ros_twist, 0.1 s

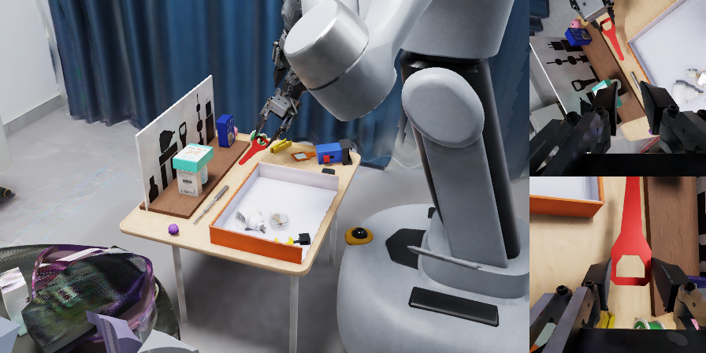R 437 -125 76, 43 35 -83, 90 -6 43, 40. L 319 64 313, 38 -38 -85, -72 46 -52, 25. Camera -54 1102 756, 32 -80 -51, -93 -36 -1

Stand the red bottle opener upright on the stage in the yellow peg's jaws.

right_twist: {linear: {x: -0.018, y: 0.024, z: 0.030}, angular: {x: -0.16, y: -0.27, z: 0.34}}
right_gripper: {position: 0.000}
left_twist: {linear: {x: -0.014, y: -0.119, z: -0.009}, angular: {x: 0.17, y: -0.05, z: -0.23}}
left_gripper: {position: 0.024}
